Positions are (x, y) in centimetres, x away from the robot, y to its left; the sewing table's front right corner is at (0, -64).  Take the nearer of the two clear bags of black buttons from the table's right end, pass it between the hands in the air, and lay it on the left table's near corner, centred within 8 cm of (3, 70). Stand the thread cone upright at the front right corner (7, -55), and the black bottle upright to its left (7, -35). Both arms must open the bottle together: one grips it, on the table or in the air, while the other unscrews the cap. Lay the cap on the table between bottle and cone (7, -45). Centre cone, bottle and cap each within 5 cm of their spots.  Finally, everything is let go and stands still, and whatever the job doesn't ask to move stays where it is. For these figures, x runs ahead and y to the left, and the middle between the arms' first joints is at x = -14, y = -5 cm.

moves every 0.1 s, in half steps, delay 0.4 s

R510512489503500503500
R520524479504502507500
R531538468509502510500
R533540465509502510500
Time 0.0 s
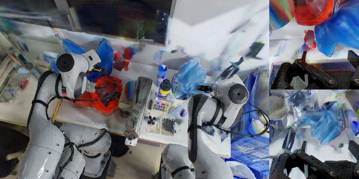C562 R596727371508587548402498521088e548684228 L448724402509587549403497523087e425686252

R534544463509502512500
R536542462509504510500
R536542462509504510495
R536544462509502510495
R536542462509502512495
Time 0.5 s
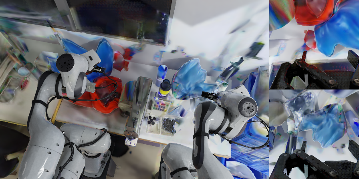C562 R602735365502585552403489523088e546690224 L448724402509587549403497523087e425686252

R537542464509502512500
R536542462509502510500
R536544462509504510500
R538544462509504510500
R539544464509502510500
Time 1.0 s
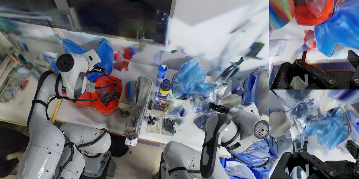C562 R611746355495581558406476524082e542695221 L448724402509587549403497523087e425686252

R539544464509502510500
R539544464507502513500
R538544462507502513494
R538544462509502510494
R537542464509502510495
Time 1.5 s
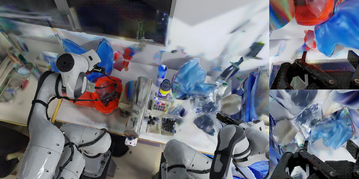C562 R621757345488575565410464525082e540695222 L448724402509587549403497523087e425686252

R537544464509504510500
R539544464507502513500
R535542467507502511500
R524524482504500507500
R519520485503500505500
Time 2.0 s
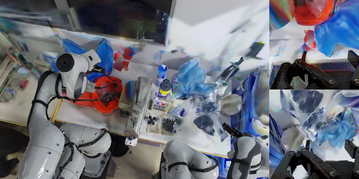C562 R630768335483568571415453524075e546691223 L448724402509587549403497523087e425686252

R517520484504502507500
R520524479506502507500
R515516486505500503500
R508512492
R506510492501500504500
